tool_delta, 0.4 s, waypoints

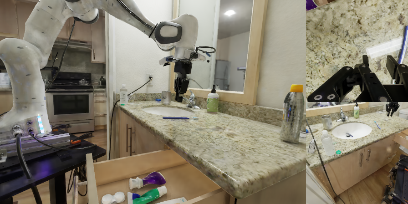R 118 76 677, -8 100 3, -11 -3 99, 35. Camera 192, 0 14 99, 100 -3 0

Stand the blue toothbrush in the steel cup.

R412571496503502513501
